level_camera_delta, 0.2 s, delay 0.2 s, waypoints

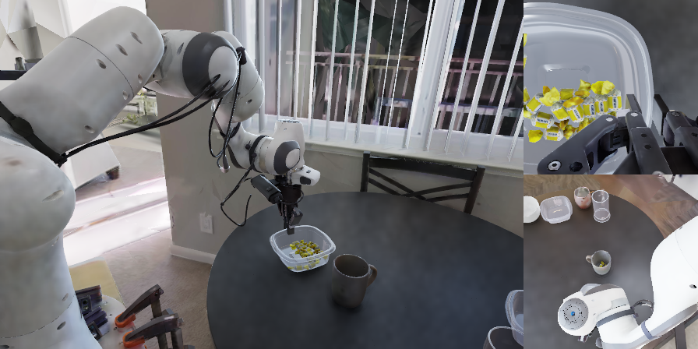R 96 605 922, 5 100 -4, -38 6 92, 18. Camera 660, 1 42 91, 100 -2 0

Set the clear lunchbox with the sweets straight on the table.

R479477491510496470482
